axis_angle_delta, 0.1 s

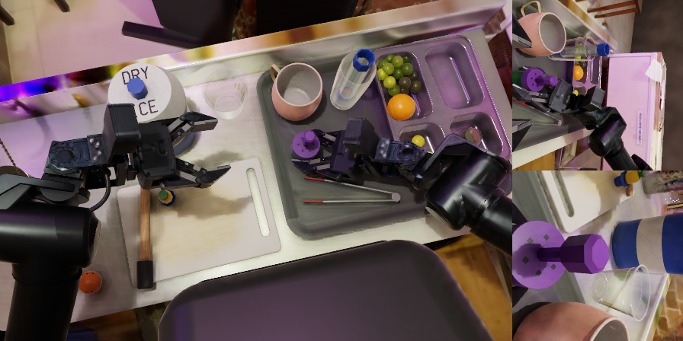R 348 -119 23, 39 77 -50, 89 -46 -1, 42. L 332 37 217, 6 -93 -35, -100 -7 4, 69. Camera 152 15 821, 22 -4 -98, -20 -98 0

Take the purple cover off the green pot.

right position: 0.0 0.0 0.0; rotation: 0.17 -0.60 0.78 0.1; gripper: 2.4
left gripper: 7.0
